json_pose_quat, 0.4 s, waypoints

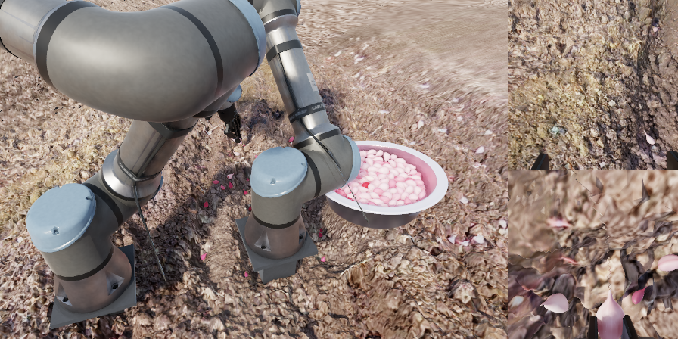R 628 -290 14, -5 -28 -96, 82 -56 13, 21. L 372 265 532, 47 -1 -88, 0 -100 1, 88. Camera -505 9 753, 75 -25 -61, -31 -95 0
{"right": {"position": [0.628, -0.290, 0.014], "rotation": [0.117, 0.880, 0.452, -0.087], "gripper": 0.021}, "left": {"position": [0.372, 0.265, 0.532], "rotation": [0.005, 0.970, 0.000, 0.245], "gripper": 0.088}}

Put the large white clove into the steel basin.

{"right": {"position": [0.546, -0.331, 0.118], "rotation": [0.049, 0.895, 0.439, -0.057], "gripper": 0.000}}
